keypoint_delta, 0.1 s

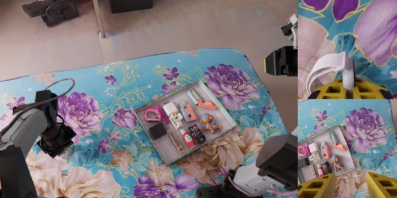R 332 489 391, -22 85 48, 97 17 15, 36. L -280 767 265, 1 100 -3, 68 1 73, 4. Camera 808, 0 86 51, 100 0 0

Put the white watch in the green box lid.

R500500500504501501495500500 L537451498494501497500501504
